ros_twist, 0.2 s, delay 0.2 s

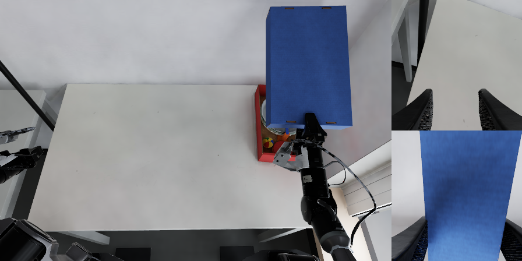R 333 -309 291, 99 -5 10, -10 9 99, 65. L 286 458 169, 74 -9 -66, 14 -95 29, 44. Camera -3 1 850, 48 -3 -87, 1 -100 3

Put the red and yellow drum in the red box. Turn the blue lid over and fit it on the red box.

right_twist: {linear: {x: 0.005, y: -0.034, z: -0.121}, angular: {x: -0.03, y: 0.35, z: -0.07}}
right_gripper: {position: 0.059}
left_twist: {linear: {x: 0.000, y: -0.003, z: 0.004}, angular: {x: -0.02, y: 0.00, z: 0.01}}
left_gripper: {position: 0.045}
